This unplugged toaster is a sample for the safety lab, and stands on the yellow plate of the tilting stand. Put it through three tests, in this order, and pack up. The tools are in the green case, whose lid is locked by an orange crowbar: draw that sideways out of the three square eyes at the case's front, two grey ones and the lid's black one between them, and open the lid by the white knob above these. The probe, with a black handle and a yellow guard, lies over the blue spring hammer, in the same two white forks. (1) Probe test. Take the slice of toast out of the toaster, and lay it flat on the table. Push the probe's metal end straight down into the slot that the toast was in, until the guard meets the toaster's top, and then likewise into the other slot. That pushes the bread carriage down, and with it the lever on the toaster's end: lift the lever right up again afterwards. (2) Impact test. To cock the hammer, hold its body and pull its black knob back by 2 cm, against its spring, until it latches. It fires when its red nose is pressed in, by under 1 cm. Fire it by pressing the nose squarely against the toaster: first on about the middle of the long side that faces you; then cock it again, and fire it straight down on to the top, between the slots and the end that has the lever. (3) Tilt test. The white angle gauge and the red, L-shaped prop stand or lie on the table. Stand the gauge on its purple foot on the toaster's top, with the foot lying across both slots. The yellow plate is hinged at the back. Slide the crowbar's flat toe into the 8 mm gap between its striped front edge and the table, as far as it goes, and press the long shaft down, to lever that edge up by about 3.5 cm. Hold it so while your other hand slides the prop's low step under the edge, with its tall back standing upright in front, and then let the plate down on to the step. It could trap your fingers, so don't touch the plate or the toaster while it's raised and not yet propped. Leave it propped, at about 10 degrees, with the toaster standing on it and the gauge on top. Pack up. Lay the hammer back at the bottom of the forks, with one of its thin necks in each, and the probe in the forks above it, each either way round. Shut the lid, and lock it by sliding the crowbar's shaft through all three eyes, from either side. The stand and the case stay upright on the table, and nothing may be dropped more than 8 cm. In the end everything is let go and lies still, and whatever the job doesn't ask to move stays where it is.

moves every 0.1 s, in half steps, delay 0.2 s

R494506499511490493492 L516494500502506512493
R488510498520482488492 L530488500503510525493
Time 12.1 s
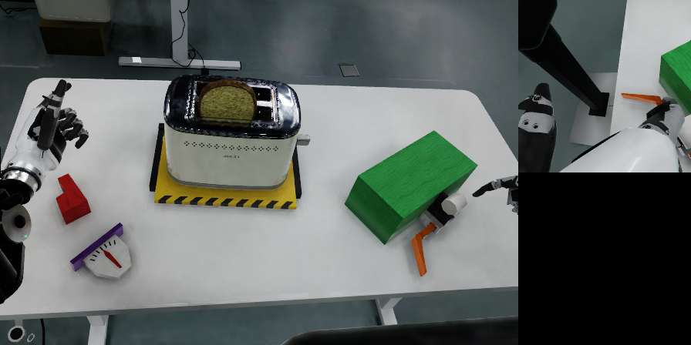C551 R616629341434565462475528593094e672566274 L443622388552447567471563572096e441604276

R476514497534466484479 L553472499507520543485
R470520498549454478482 L571464497508526560488
R466522498551450480476 L577458498510528564484
R466522496549446482482 L579456498510530564488
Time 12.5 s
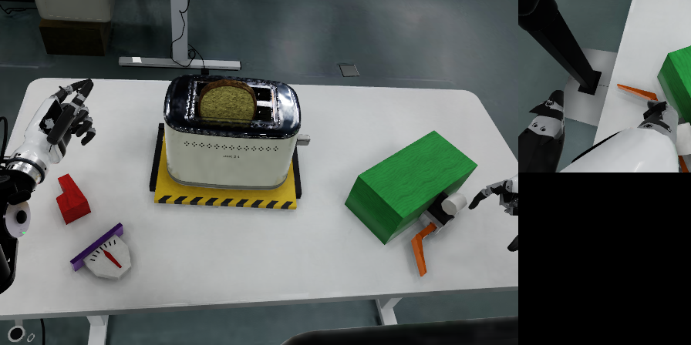C551 R613633341453582468456509589068e672568275 L455618388575465556464550579078e440599277

R466526496547444482476 L577454500510528564484
R466528498544444484483 L577456500510528564488
R464530499538440485490 L579456498512530564486
R464530501535438482500 L579454498512528564491
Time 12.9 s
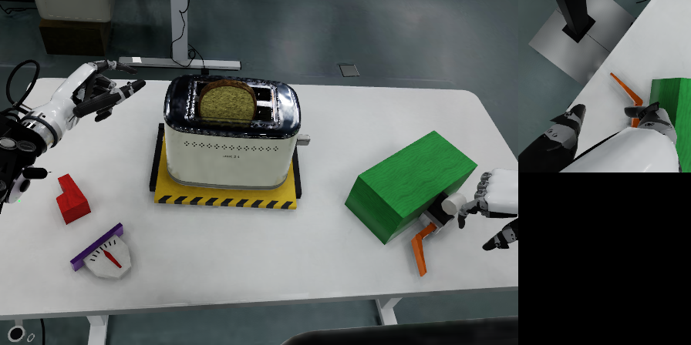C551 R607639340477596487423490563032e672572279 L473611387593504536464526590054e438588280

R461532505531436482500 L581452498510528564500
R459534505525432479500 L583452499510530564500
R460504527524444485500 L585454499512530562500
R461486537522458489500e455458571 L591456498510532562500
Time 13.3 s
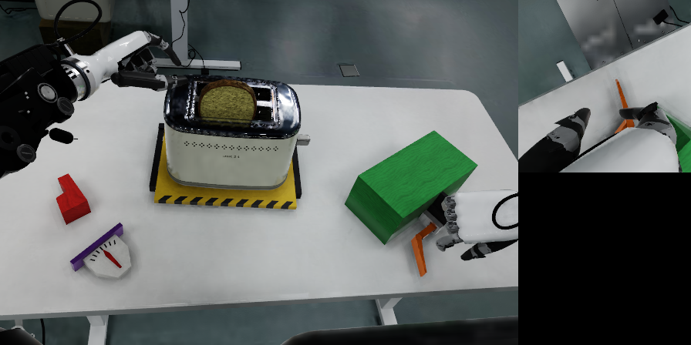C551 R603651336496600497402496520028e668574289 L489604387586548519476505597044e441577285

R472484529515478494500 L573464499508524547500
R482484516508492501500 L554470501506516531500
R497496506 L526492499502508516500
Re495490505 L510496501
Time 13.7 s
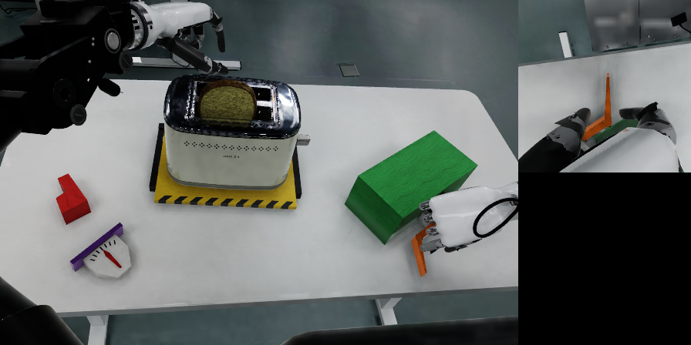C551 R598649341500600506400500501028e662569299 L503597386566574509493494600044e446568291

Re495490505 L500502500
R493492505
R496496501
hold
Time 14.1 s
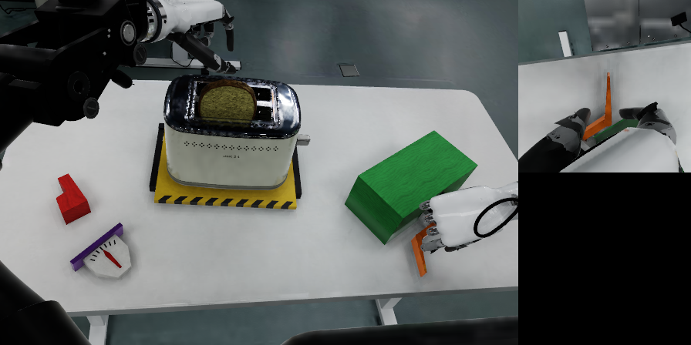C551 R598649341500600506400500501028e661568299 L505597386565576508495494600044e448566292

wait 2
R496508499 L501508496
R492516497498502500500 L499518492
R495532493 L495538491
R499544494 L493552493500496500500
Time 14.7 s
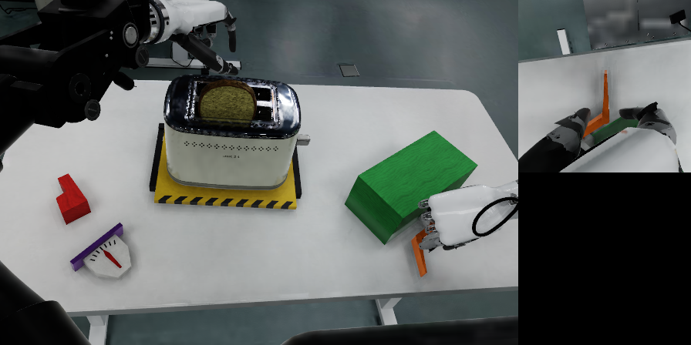C551 R597650341500600506400500502028e661569300 L506598385565575508496493600044e447567292

R501550496e481508524 L495558495
R498548498e479508525 L494558497
R493526507 L494544497
R498522500 L501534496
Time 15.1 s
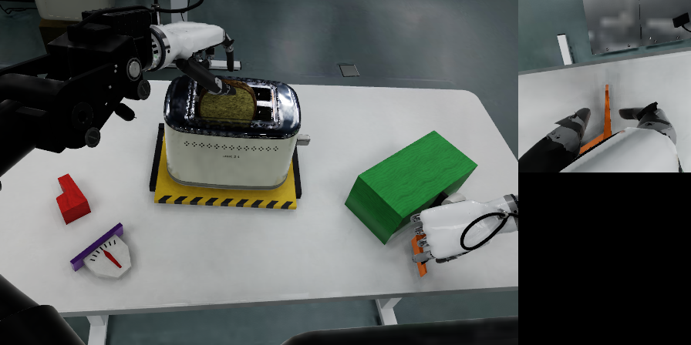C551 R597659341500600505400500503028e659571303 L504608385565575510493492599044e446571291

R501522490498500500482 L510516499498502498474
R498518486498500500482 L518506500498502500474
R500512488498500500488 L512500502500500500477
R501506494498500500495e495494505 L506498501500500500486
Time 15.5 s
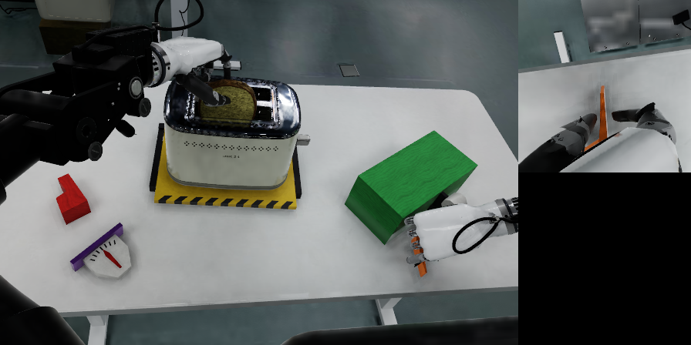C551 R597663340500600506400500503007e658572305 L506612385565575509494493600016e446573292

R501504496e495494505
hold
R501504496
R501504496
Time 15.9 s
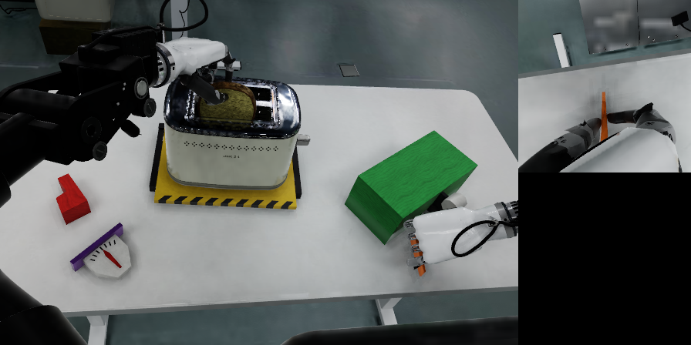C551 R597663340499600505400499503005e657572305 L506612385565576509494493600003e446572292

R501504496
R501504496
R501504496
R497502496494498499499 L500484500
R495500493490498499499 L500470500
R480500481494498499499 L498444500
R467502472 L494426499
R460502465 L494434501
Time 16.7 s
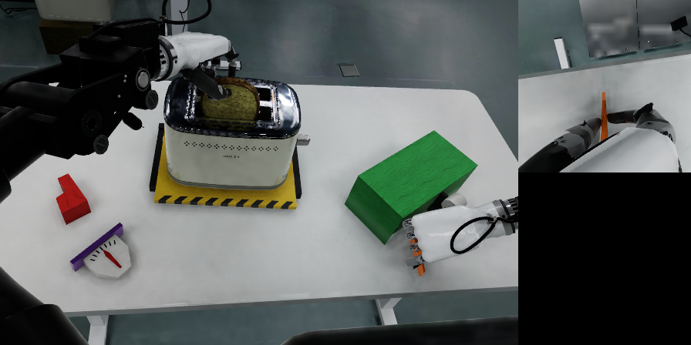C551 R595663339500600502400500504005e656572306 L508607384565576507495494600003e447570292

R462502469 L494454501
R460500467e486492512 L492478501
R456500462e484492514 L492490501
R456498464 L494500501
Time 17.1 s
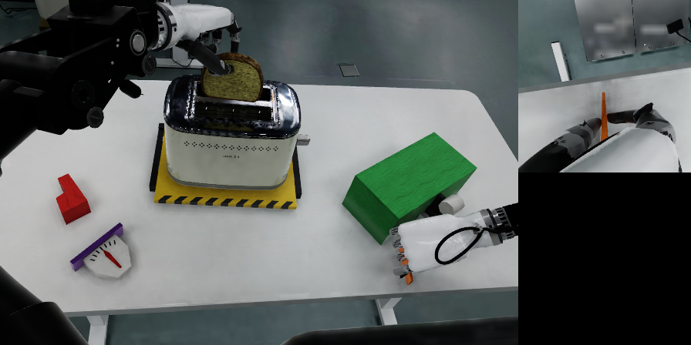C551 R588663334500600502400500505005e655572307 L508597384565575508495493600003e447567292

R458500462 L494500501
R458500462 L496500499
R458500462
R461492461496504501499
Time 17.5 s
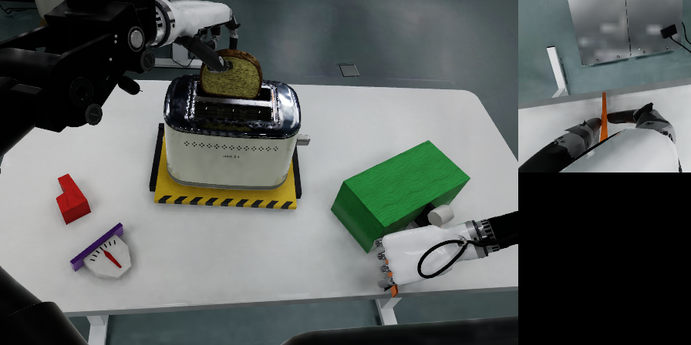C551 R580663328500600502400500505005e653571309 L507597384565575509494493600003e447566292

R465486459494512501499 L496500499
R482470467492530501499e507478491 L496500499
R499456476488544498499e521468477 L496500499
R504458486492536499499 L496500499
